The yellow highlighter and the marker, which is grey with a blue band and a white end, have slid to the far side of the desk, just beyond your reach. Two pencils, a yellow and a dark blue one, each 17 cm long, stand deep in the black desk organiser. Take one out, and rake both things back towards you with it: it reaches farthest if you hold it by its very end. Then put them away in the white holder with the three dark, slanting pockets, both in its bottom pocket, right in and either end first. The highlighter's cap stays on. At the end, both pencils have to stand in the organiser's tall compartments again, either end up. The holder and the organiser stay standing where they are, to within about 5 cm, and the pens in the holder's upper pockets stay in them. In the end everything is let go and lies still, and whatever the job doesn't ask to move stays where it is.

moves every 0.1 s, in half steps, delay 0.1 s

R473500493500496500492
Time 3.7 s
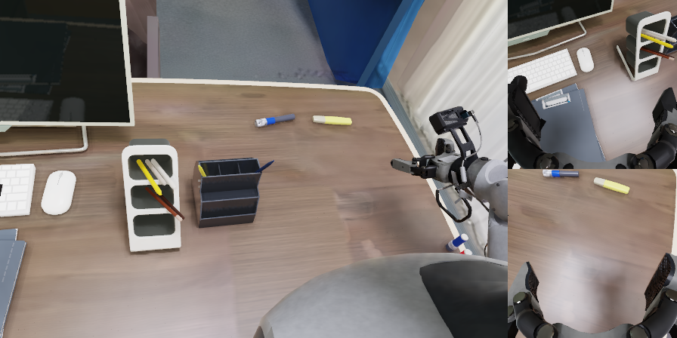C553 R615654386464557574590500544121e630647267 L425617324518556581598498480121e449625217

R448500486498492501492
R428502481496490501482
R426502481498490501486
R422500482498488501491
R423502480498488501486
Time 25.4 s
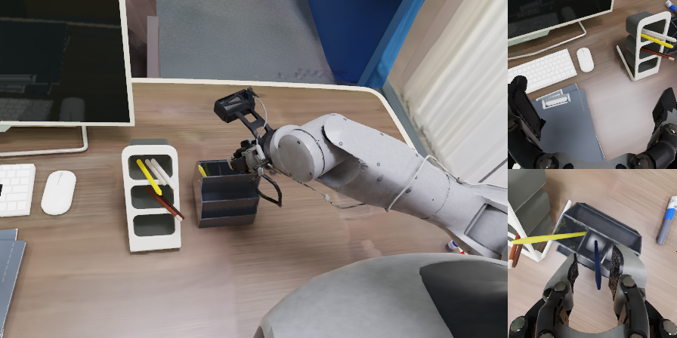C553 R520658373461580546577501563035e619619324 L425617324518556581598498480121e449625217

hold
R502474501
R501446502
R522416526
R544406545
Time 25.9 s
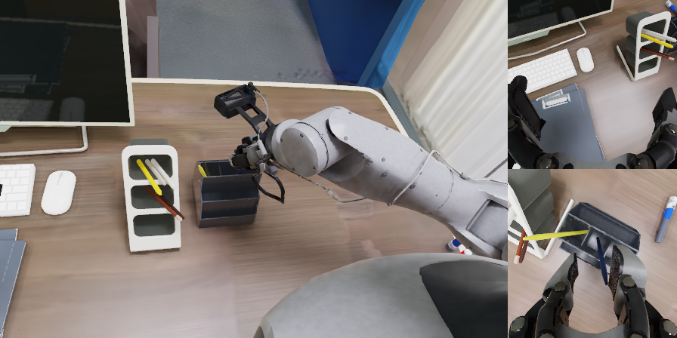C553 R520653372461580545577501564035e619617326 L425617324518556581598498480121e449625217

R537440539
R516474519
R503498503
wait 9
R517514515502504501500
R533528531502510501500
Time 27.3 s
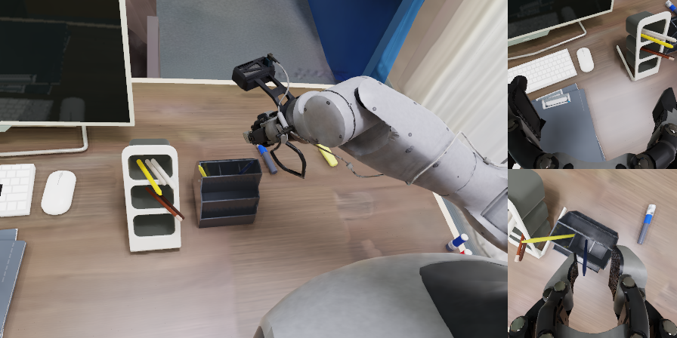C553 R526643378461579547577501563035e623613328 L425617324518556581598498480121e449625217

R546546539502512501500
R545550541502512501500
R548554539502514501500
R542558536502514501500
R537564531502512501500
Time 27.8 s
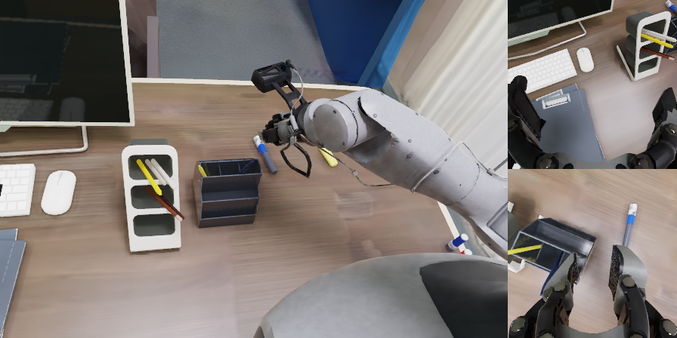C553 R535653388465577553583500555035e628617324 L425617324518556581598498480121e449625217

R537568526500510500500
R533570523500510500505
R529572522500510500505
R526574517500508500500
R525574517500508500500
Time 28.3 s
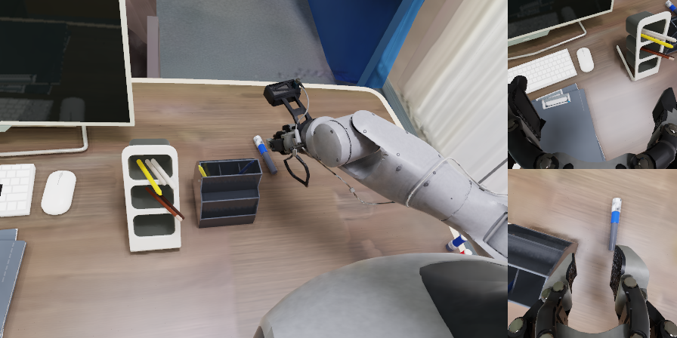C553 R543668396469575558588500548039e630622319 L425617324518556581598498480121e449625217

R521576514500508500500
R517570513500506500500
R511548505
R509538504500504500506e490520485
R507536506502504501506e488520484
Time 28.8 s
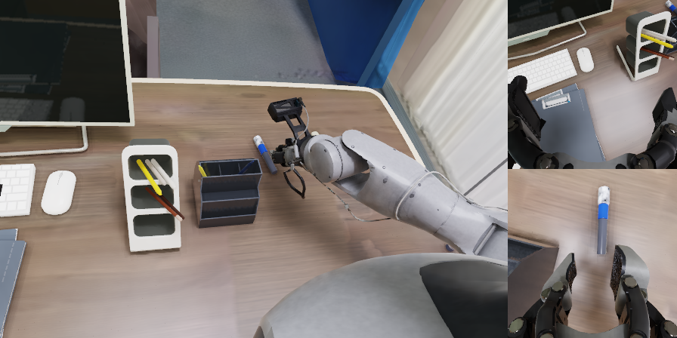C553 R548682400472575560590499543040e629627316 L425617324518556581598498480121e449625217

R506540502
R506532502498502499500
R503524503
R502520501499502502500
R501518498
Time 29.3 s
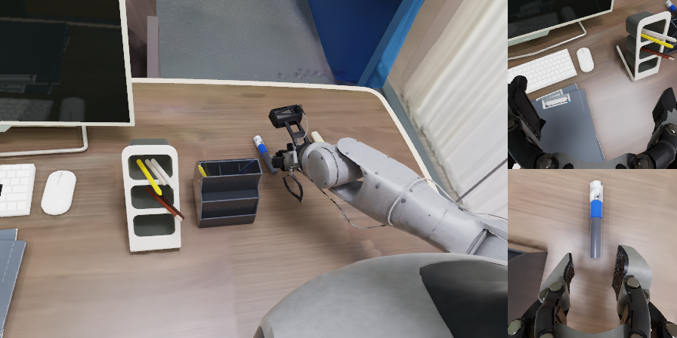C553 R550689402473574562591499541045e627629314 L425617324518556581598498480121e449625217

R502518499
R502516501500502500500
R502516501
R499512498
R499506498
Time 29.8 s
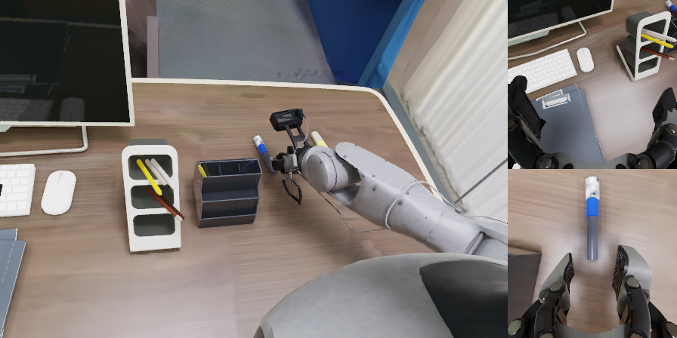C553 R551693403474574562592500540045e626630313 L425617324518556581598498480121e449625217

R497502497
R497502497
R497502497
R499502498
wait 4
R498506501
R498512501
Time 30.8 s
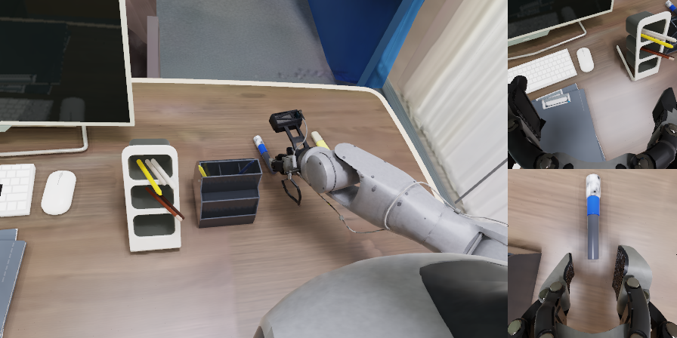C553 R551693403473574562592500540045e625631313 L425617324518556581598498480121e449625217

R498514501
R497514503
R497514503
R498508501
R498508501
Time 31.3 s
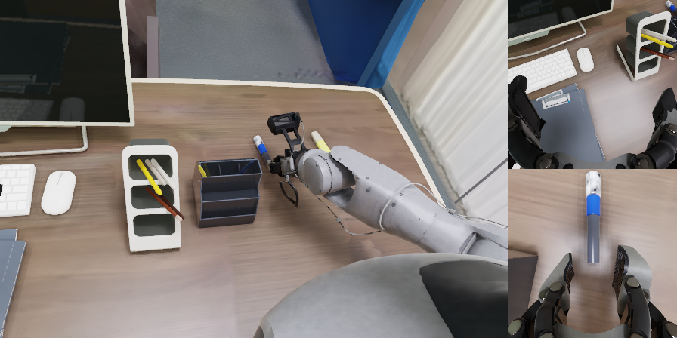C553 R551696403474574562592500540045e623631313 L425617324518556581598498480121e449625217

R498512501
R497516503
R498516501
R496514501
R496514501
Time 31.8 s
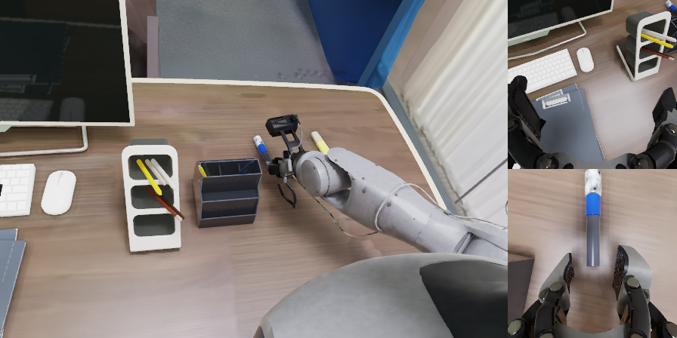C553 R550699404474574562592500540045e622632313 L425617324518556581598498480121e449625217

R495516503
R497516503
R498508501
R496508501
R495510503
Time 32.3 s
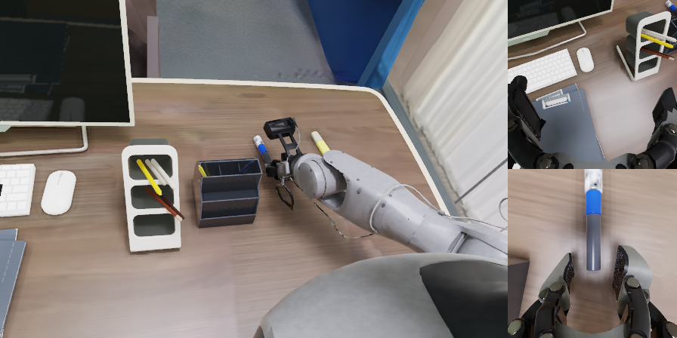C553 R550702405474574562592500540045e619632313 L425617324518556581598498480121e449625217

R495512503
R498508501
R498504501
hold
hold
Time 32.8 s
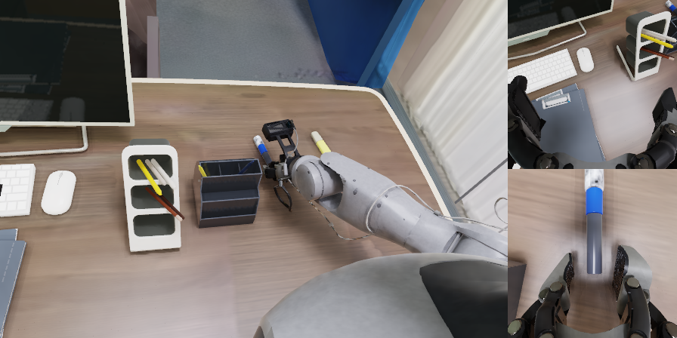C553 R549704405474574562592500540045e618632313 L425617324518556581598498480121e449625217

hold
hold
R498498499500498500460
R498498499500498500460
R500500500500500500467
R502500501500500500482
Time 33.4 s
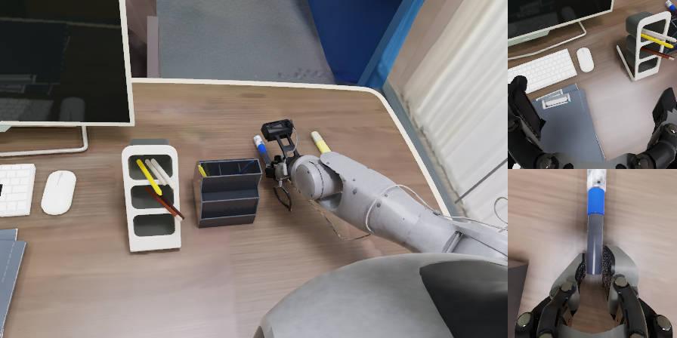C553 R549704405473574562592500540018e618632313 L425617324518556581598498480121e449625217

R502500501500500500482
R502500501500500500482
R503476495
R504452491
R505426487
R510408484
R506436493
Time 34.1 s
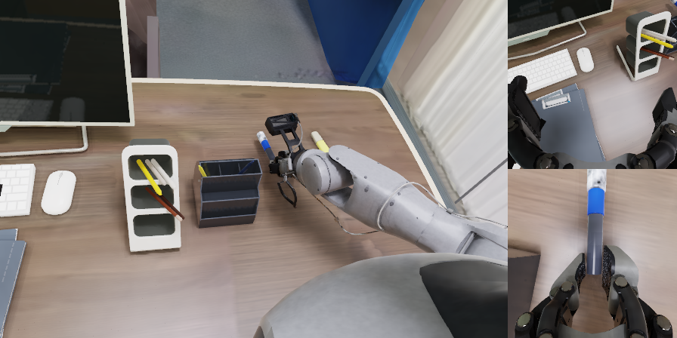C553 R550694402473575561592500540018e623631313 L425617324518556581598498480121e449625217

R503474503
hold
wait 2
R507484483490502497490
R511468468481502495490
R510440455473502493490
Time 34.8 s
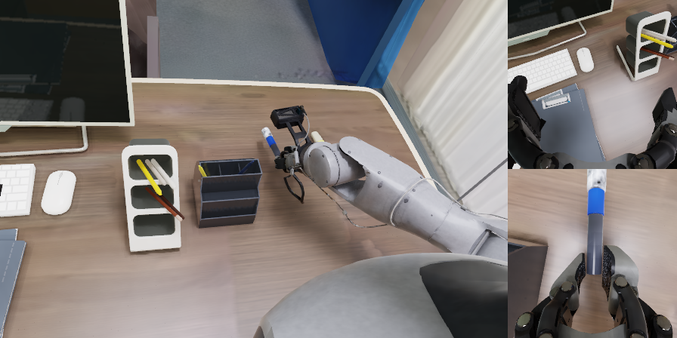C553 R551688399475578558592501539018e628628314 L425617324518556581598498480121e449625217

R513428443467504491490
R514420440465502491490
R516420440465502491490
R515422442467504491490
R511424441467504491490
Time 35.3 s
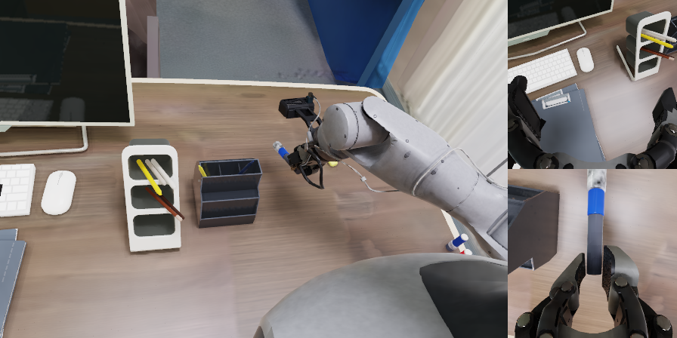C553 R556672382484594530594505535018e631618322 L425617324518556581598498480121e449625217

R507432436464504495490
R507438436464506497490
R509450442470508496490
R504460445473510499490
R499476456481508501490
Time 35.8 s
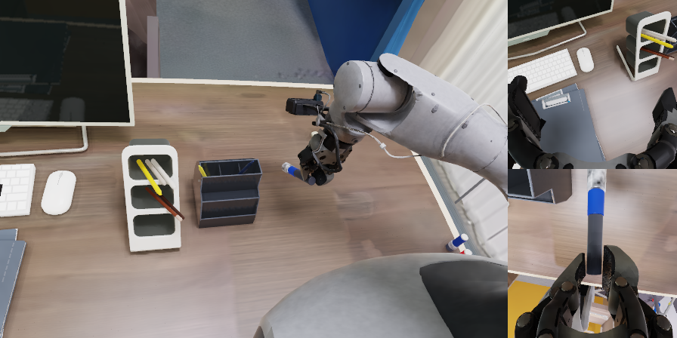C553 R556658364487599498596513526018e634600330 L425617324518556581598498480121e449625217

R493488455480510505490
R485494438474514512490
R487498453481510509490
R483506454483514510490e520406511
R472510441480520513490e524394512
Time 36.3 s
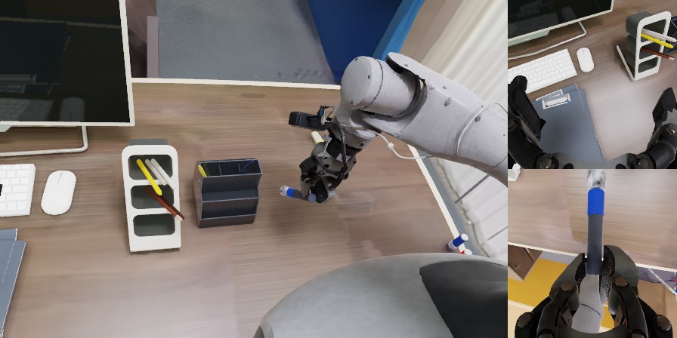C553 R553655351479596480596524516018e637598330 L425617324518556581598498480121e449625217

R486512453483522508490e523412508
R484520450482528512490e526454496
R475526444481528516490e528502487
R481522454487516511490
R470520457491514512490
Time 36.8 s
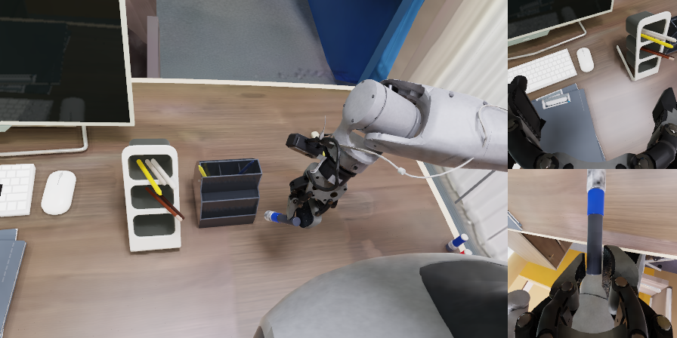C553 R546659339463589473593537495018e641589330 L425617324518556581598498480121e449625217

R453518457492520516490
R454520453492518516490
R451520458494518515490
R440518459498522516490e496532491
R436516458498522514490e491524496
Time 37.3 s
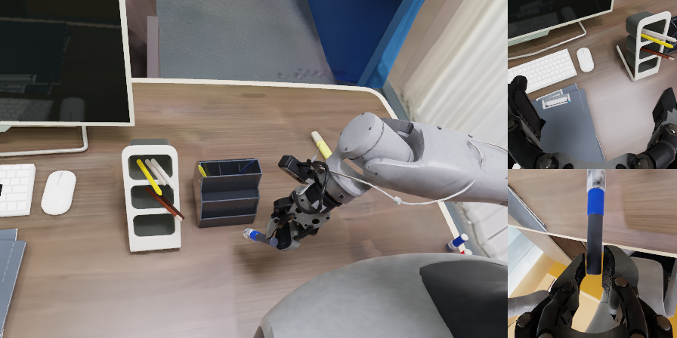C553 R535663331447582477585548477018e643601326 L425617324518556581598498480121e449625217

R439518463504520509490
R431514470507520512490
R428510467507518512490
R427510470508520510490e455530505
R424508474510520509490e445530506
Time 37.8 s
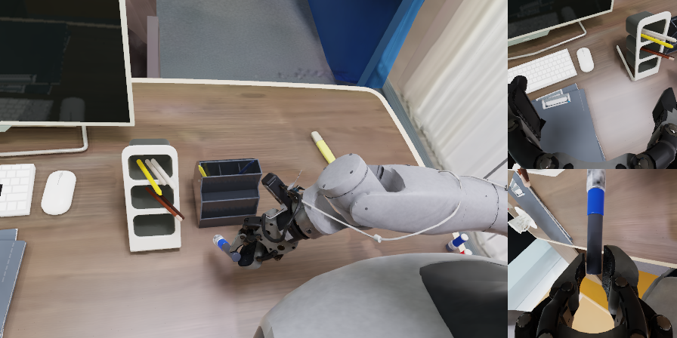C553 R519667325436577494573558464018e637610324 L425617324518556581598498480121e449625217

R430510475513516505490
R426508476513518507490
R423512478513520507490
R426512476511518507490
R426510476513518505490
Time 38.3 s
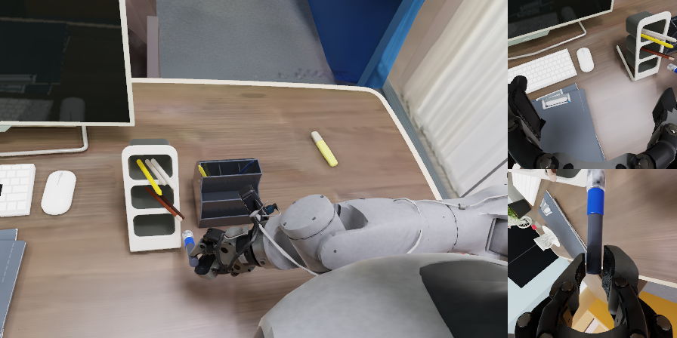C553 R501670323433572517562567459018e622619323 L425617324518556581598498480121e449625217

R425510480513520505490
R430510475511516507490e423546463
R454508480505510503490e452532471
R463506484503510503490
R464502495507510504490
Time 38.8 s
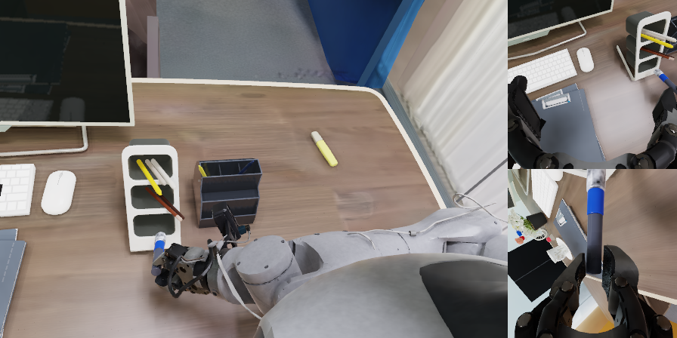C553 R487672320434567534553573458018e606628317 L425617324518556581598498480121e449625217

R464504488505508503490
R471506490503508503490
R475504491504506501490
R481504493504504501490
R483502495
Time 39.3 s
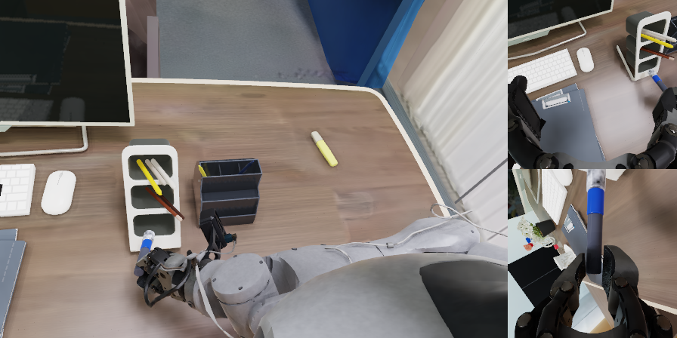C553 R480672319435564542549577458018e598631314 L425617324518556581598498480121e449625217

R485502496502504501490
R485502496504506501490e482510483
R484502492e482512481
R489502493
R494500498
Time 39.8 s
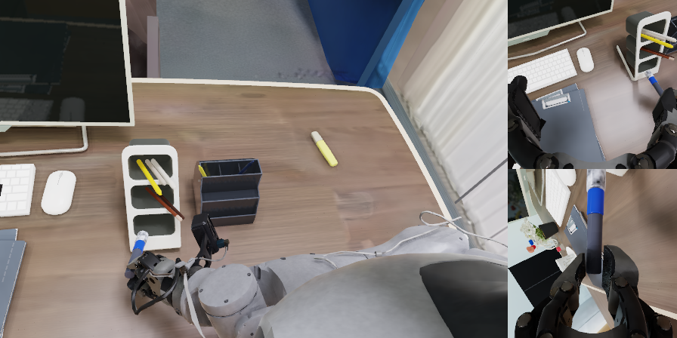C553 R477673318436562545547578459018e595632311 L425617324518556581598498480121e449625217

R498498501
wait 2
R500508515
R501516529
R505526553502504501490
R506530566
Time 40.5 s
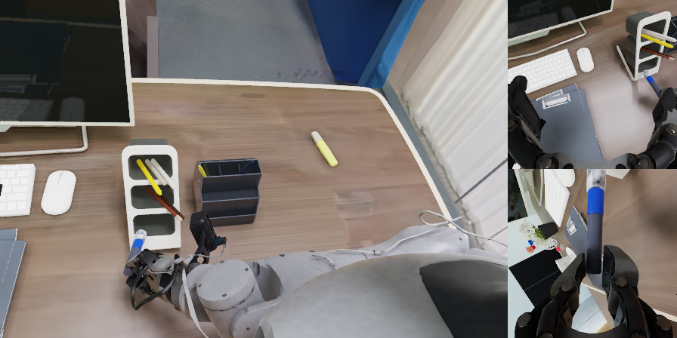C553 R476675321435562544547578458018e595632311 L425617324518556581598498480121e449625217

R506534570
R506532570
R507530566e508500502
R507528560e506502500
R507526545
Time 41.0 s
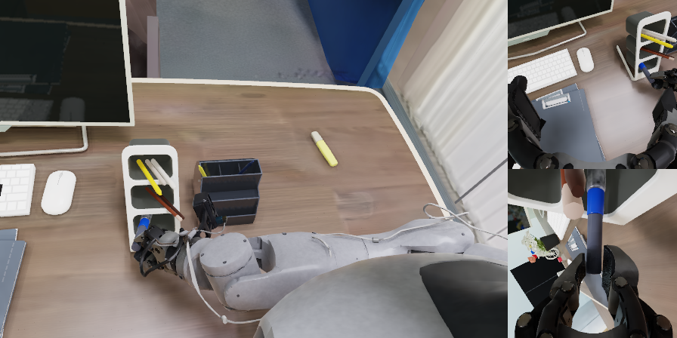C553 R477683336436562545546579459018e596630313 L425617324518556581598498480121e449625217

R505520536
R502508523499500502514
R501500513501500502514
R501498504502502501512
hold
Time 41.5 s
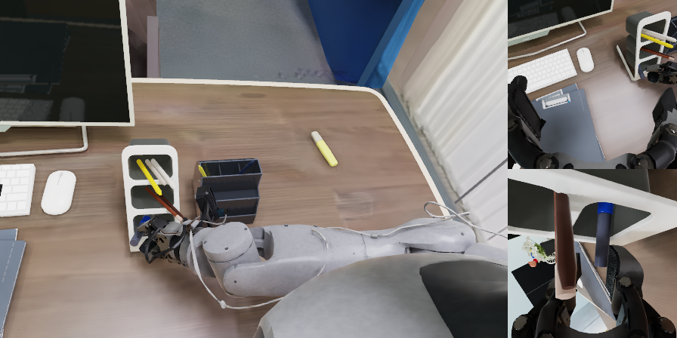C553 R478686342435561545545579458029e596630313 L425617324518556581598498480121e449625217

hold
hold
hold
R499490481
R498480462
R499466440
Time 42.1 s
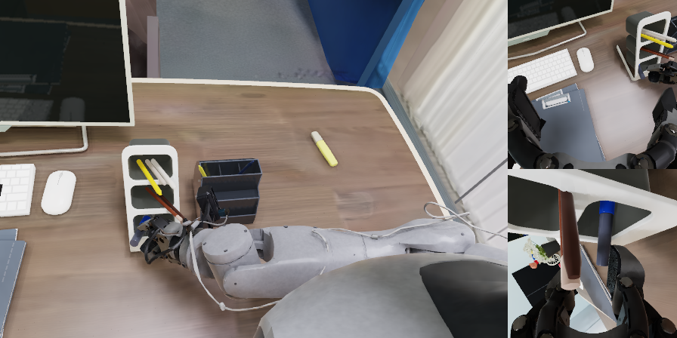C553 R478684341436561547545579458030e596631313 L425617324518556581598498480121e449625217

R504458429
R516446432498498501508
R528442439498498501508e529520483
R522464471500500500505e522516485
R507488489
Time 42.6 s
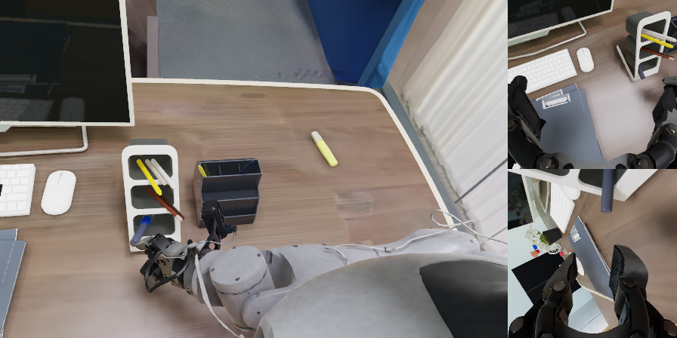C553 R481673326436561546545579458037e600633311 L425617324518556581598498480121e449625217

hold
hold
hold
R529496508504496493500
R556492515509492488500
R572490523512490485500
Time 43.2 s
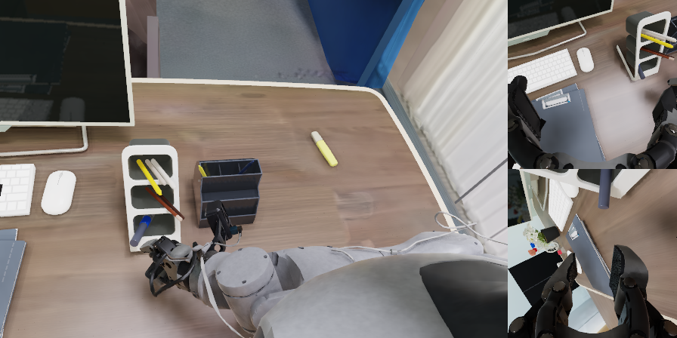C553 R484672325437563546549578461037e603634311 L425617324518556581598498480121e449625217

R577492522513490483500
R577490520512490485500
R552492514507492489500e544492505
R551494518507492487500e544490505
R561492520510492486500
